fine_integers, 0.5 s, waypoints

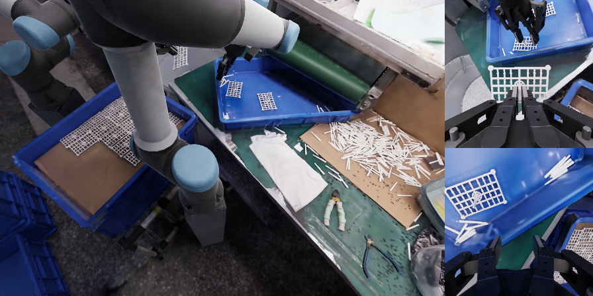R 417 -217 125, -24 26 -94, -97 -11 21, 43. L 307 -79 246, 49 -30 -82, -80 -54 -27, 4. Camera -168 -582 729, 43 26 -87, 54 -84 1
41657,-21722,12499,-22536,20704,5539,4253,30671,-7870,24555,25778,-14981,9388,434

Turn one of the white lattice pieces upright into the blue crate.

47091,-24674,11027,-26218,17424,-6,4234,30681,-7868,24534,25776,-14995,9370,0
